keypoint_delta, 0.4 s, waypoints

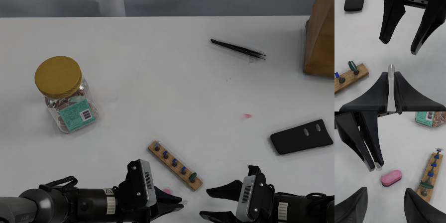R 38 807 247, -88 42 24, 30 7 95, 38. L -29 806 247, 81 56 17, 20 2 -98, 5. Camera 881, -5 87 48, 100 5 0

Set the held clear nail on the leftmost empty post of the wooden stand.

R478524505519512579563508566 L494498533466511579452511564
